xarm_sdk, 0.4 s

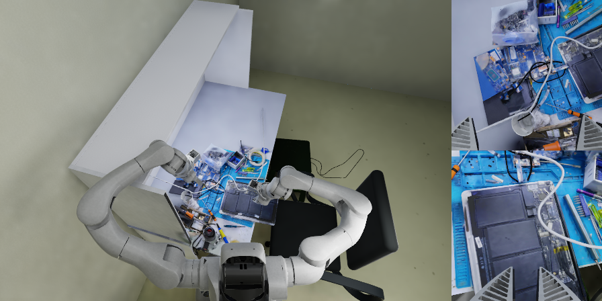R 425 -107 162, 31 20 -93, 86 -47 19, 25. L 463 219 340, 32 -3 -95, -59 -79 -18, 119. Camera -142 31 1435, 57 1 -82, -2 -100 -3
right.set_servo_cartesian([425.4, -106.8, 161.9, 168.7, -18.2, 65.1])
right.set_gripper_position(181)
left.set_servo_cartesian([463.2, 218.9, 340.4, -169.4, -15.9, -39.9])
left.set_gripper_position(840)

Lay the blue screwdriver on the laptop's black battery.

right.set_servo_cartesian([405.2, -72.4, 156.3, 171.7, -11.3, 72.5])
right.set_gripper_position(176)
left.set_gripper_position(845)
